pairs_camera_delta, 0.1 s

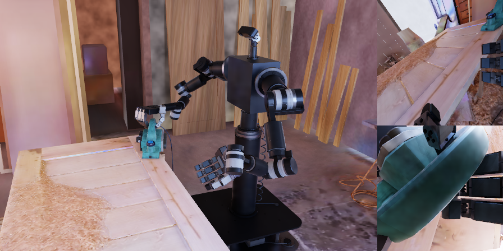R -237 27 2096, 2 99 15, 99 -4 11, 0, tips -108 -73 124, -82 -77 114, -55 -88 106, -34 -107 99. L 72 250 1513, -86 47 -18, -35 -29 89, 114, tips -112 42 144, -161 174 130, -136 196 130, -109 215 122. Camera 1689, 0 -94 -34

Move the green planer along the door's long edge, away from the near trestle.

R: position x=+1 y=-11 z=-12 rotation rx=-1.8 ry=+0.2 rz=-0.5 thumb thumb_x=+1 thumb_y=+0 thumb_z=+0 index index_x=+0 index_y=+0 index_z=+0 middle middle_x=+0 middle_y=-1 middle_z=+0 | L: position x=+0 y=+0 z=+0 thumb thumb_x=+0 thumb_y=+0 thumb_z=+0 index index_x=+0 index_y=+0 index_z=+0 middle middle_x=+0 middle_y=+0 middle_z=+0 ring ring_x=+0 ring_y=+0 ring_z=+0
